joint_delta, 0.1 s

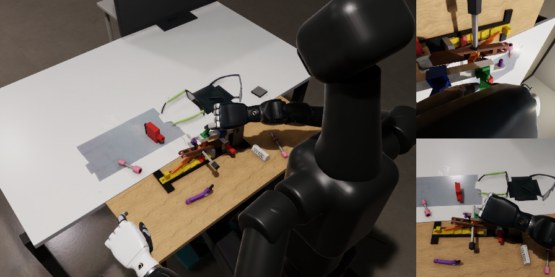R joints -43 -27 46 -11 -74 -10 5, 444 41 147, 46 54 -71, -6 81 58, 18, tips -31 88 169, -32 131 176, -33 99 117, -52 101 114, -69 103 109. L joints 37 46 22 -36 8 8 10, 277 397 164, 78 -39 -48, 62 45 64, 39, tips -8 83 174, -7 140 185, 6 98 122, 25 101 123, 44 103 122. Camera -267 552 1054, 55 -39 -74, -58 -81 0

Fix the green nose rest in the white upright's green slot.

R501500503499499502500518t500496501i500504501m500500500 L500500500500500500500503t500500500i500500500
